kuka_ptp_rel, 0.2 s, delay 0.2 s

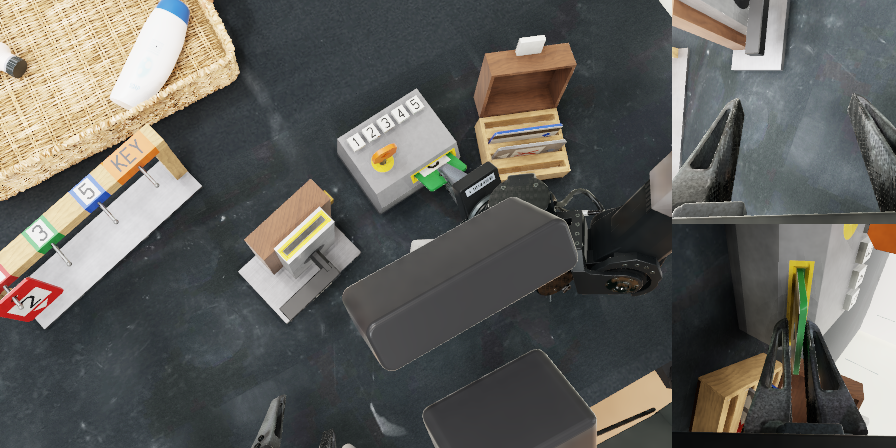R joints 51 91 -23 -56 -47 -83, 321 -150 67, 82 5 -57, 57 5 82, 13. L joints -95 62 -29 5 62 22, 160 136 146, 59 -48 -65, -81 -34 -48, 67. Camera 199 76 817, 18 -10 -98, -49 -87 0

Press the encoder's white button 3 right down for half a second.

R: PTP_REL {A1 2.77, A2 -2.19, A3 0.79, A4 2.09, A5 -2.78, A6 0.92}
R: GRIP(12.5)
L: GRIP(67.8)
